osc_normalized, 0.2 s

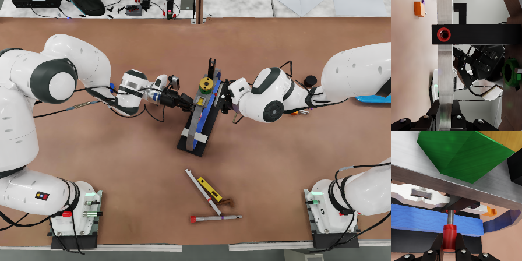R 415 -76 154, 57 35 -74, 82 -28 50, 16. L 356 12 151, -37 -93 2, 0 2 100, 16. Camera -88 36 1046, 36 0 -93, -1 -100 0

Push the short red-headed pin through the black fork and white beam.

[-0.001, -0.004, -0.001, -0.004, 0.000, -0.006, 1.00, 0.000, 0.000, 0.000, 0.000, 0.000, 0.000, 1.00]
